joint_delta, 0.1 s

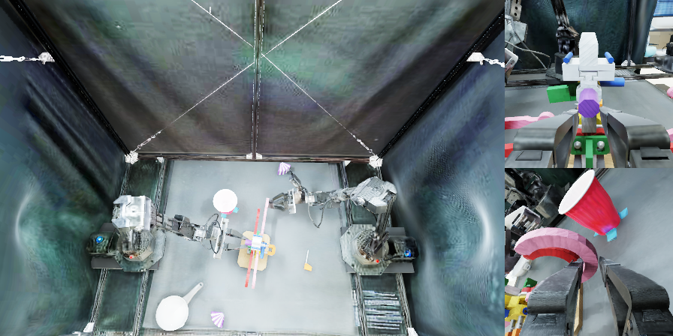R joints -45 19 50 -52 -66 61, 169 -65 96, -4 98 -19, 71 -10 -69, 14. L joints 8 14 58 18 -73 -4, -2 28 134, -16 -99 -2, -99 16 0, 19. Camera -219 16 1240, 44 -1 -90, 1 -100 1

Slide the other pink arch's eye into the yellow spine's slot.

R517507506520498487486 L500500500500500500489
